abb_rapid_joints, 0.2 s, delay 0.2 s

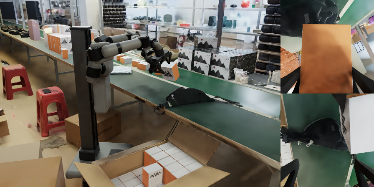R joints -81 74 -49 -112 11 -17 -75, 439 -155 719, 31 31 -90, 61 66 44, 83. L joints -92 48 -70 -129 -81 -34 -49, 446 -36 667, 84 -24 -48, 46 78 43, 62. Camera 455 -1688 1092, -10 93 -34, 99 11 0
T_ROB_R: MoveAbsJ [-81.4,74.3,-49.0,-111.6,10.9,-16.8,-74.8], vmax, fine, tool0;
T_ROB_R: g_MoveTo 82.6;
T_ROB_L: MoveAbsJ [-91.7,47.6,-70.3,-128.5,-81.2,-34.0,-49.5], vmax, fine, tool0;
T_ROB_L: g_MoveTo 61.7;

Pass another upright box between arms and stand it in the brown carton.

T_ROB_R: MoveAbsJ [-82.0,68.4,-46.5,-108.8,11.0,-18.6,-77.8], vmax, fine, tool0;
T_ROB_R: g_MoveTo 84.3;
T_ROB_L: MoveAbsJ [-92.7,46.4,-70.0,-128.6,-81.2,-34.5,-49.7], vmax, fine, tool0;
T_ROB_L: g_MoveTo 21.3;
